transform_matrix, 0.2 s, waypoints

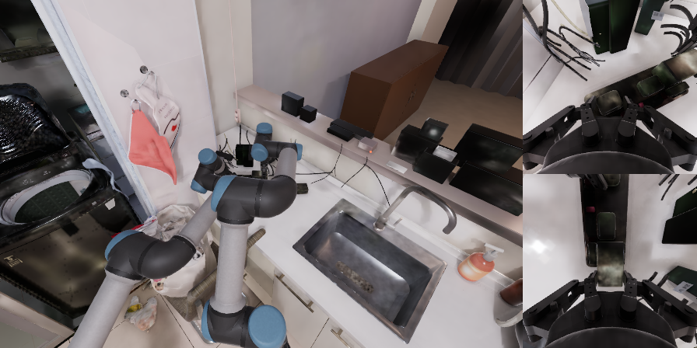R 665 -584 81, 0 1 -100, 89 -46 -1, 47. L 748 -410 64, 30 -39 -87, -78 -62 1, 53. Camera -185 -134 989, 65 -33 -69, -46 -89 0
right matrix: 0.457 0.890 -0.002 0.665 0.890 -0.456 0.007 -0.584 0.005 -0.005 -1.000 0.081; gripper: 0.047
left matrix: 0.542 -0.784 0.302 0.748 -0.679 -0.620 -0.392 -0.410 0.495 0.007 -0.869 0.064; gripper: 0.053

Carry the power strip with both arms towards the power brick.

right matrix: 0.455 0.890 0.003 0.660 0.890 -0.455 0.001 -0.581 0.002 0.002 -1.000 0.133; gripper: 0.007
left matrix: 0.541 -0.783 0.309 0.743 -0.676 -0.623 -0.394 -0.406 0.501 0.004 -0.866 0.115; gripper: 0.013
